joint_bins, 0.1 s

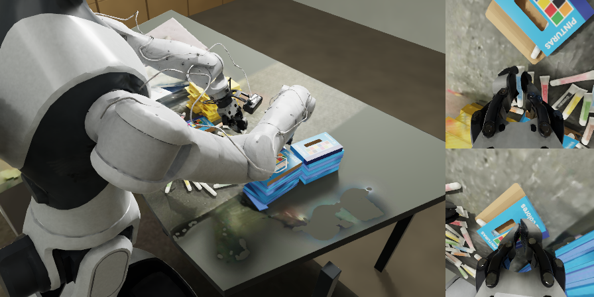R joints -31 -87 53 -40 -50 -8 68, 564 -64 28, 18 34 -92, 45 -86 -23, 0. L joints 21 -67 -5 -61 41 -28 -35, 526 68 34, 24 -41 -88, -95 -29 -12, 5. Camera -187 -634 844, 50 55 -67, 74 -67 0

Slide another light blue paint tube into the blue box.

128 128 128 128 128 128 128 0 125 123 132 136 137 117 137 4
